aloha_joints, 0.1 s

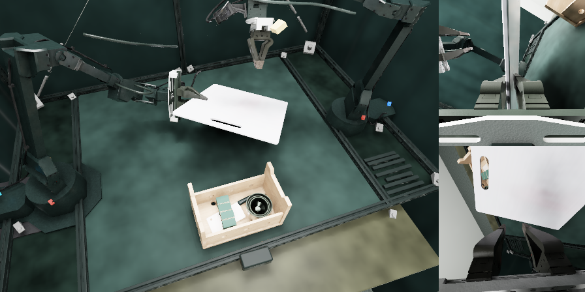R joints -30 0 -7 34 102 -3, 55 -123 279, -51 19 -84, 79 -27 -55, 32. L joints 39 22 34 -110 79 30, 107 14 141, -48 -88 3, -41 20 -89, 6. Camera -461 150 705, 56 -19 -81, -31 -95 1
[0.689, 0.382, 0.590, -1.924, 1.374, 0.530, 0.11, -0.526, 0.006, -0.127, 0.585, 1.787, -0.046, 0.59]

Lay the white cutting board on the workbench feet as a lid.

[0.635, 0.417, 0.562, -1.852, 1.496, 0.619, 0.00, -0.527, 0.013, -0.123, 0.588, 1.792, -0.037, 0.60]
